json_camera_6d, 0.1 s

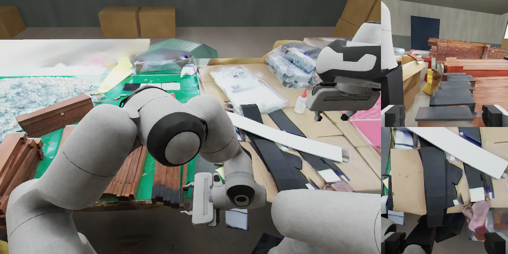R 458 -31 715, -3 78 63, 100 -2 7, 78. L -22 269 825, -97 13 21, 6 -71 70, 78. Camera 800, 1 -76 -65
{"right": {"position": [0.458, -0.031, 0.715], "rotation": [-0.070, -0.627, 0.775, 0.997, -0.022, 0.072], "gripper": 0.078}, "left": {"position": [-0.022, 0.269, 0.825], "rotation": [-0.241, -0.696, -0.677, 0.063, -0.707, 0.704], "gripper": 0.078}}

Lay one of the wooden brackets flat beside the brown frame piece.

{"right": {"position": [0.458, -0.031, 0.715], "rotation": [-0.070, -0.628, 0.775, 0.997, -0.023, 0.072], "gripper": 0.078}, "left": {"position": [-0.022, 0.269, 0.825], "rotation": [-0.241, -0.695, -0.677, 0.063, -0.707, 0.704], "gripper": 0.041}}
